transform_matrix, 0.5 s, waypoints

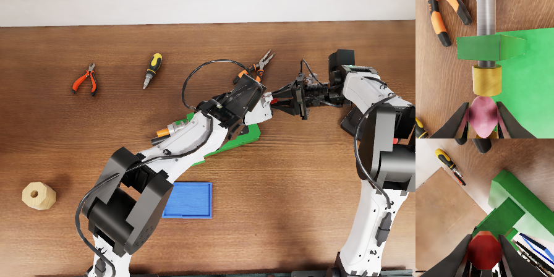R 451 -136 82, 12 91 -40, -68 -22 -70, 22. L 421 -30 86, 54 -10 -84, -83 -25 -50, 22. Camera 39 34 883, 36 0 -93, -2 -100 -1
right matrix: 0.725 -0.679 0.118 0.451 -0.356 -0.222 0.908 -0.136 -0.590 -0.700 -0.403 0.082; gripper: 0.022
left matrix: 0.159 -0.826 0.540 0.421 -0.963 -0.251 -0.101 -0.030 0.220 -0.504 -0.835 0.086; gripper: 0.022

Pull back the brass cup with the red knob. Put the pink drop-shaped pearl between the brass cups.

right matrix: 0.704 -0.691 0.163 0.452 -0.428 -0.231 0.874 -0.146 -0.566 -0.685 -0.458 0.073; gripper: 0.009
left matrix: 0.159 -0.828 0.537 0.420 -0.963 -0.250 -0.101 -0.030 0.218 -0.501 -0.837 0.084; gripper: 0.010
